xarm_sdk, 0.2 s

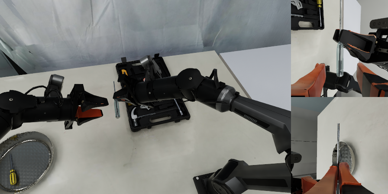R 265 -17 281, 39 79 -47, -1 -50 -86, 3. L 220 37 299, 16 -90 -42, 0 -42 91, 45. Camera -92 -15 717, 60 -15 -78, -21 -98 2
right.set_servo_cartesian([264.6, -17.1, 281.4, -118.5, -10.8, -20.4])
right.set_gripper_position(27)
left.set_servo_cartesian([219.8, 37.2, 298.8, 114.6, -3.7, 8.6])
left.set_gripper_position(383)

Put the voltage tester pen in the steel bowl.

right.set_gripper_position(0)
left.set_servo_cartesian([219.6, 26.8, 293.1, 114.7, -3.6, 8.7])
left.set_gripper_position(387)
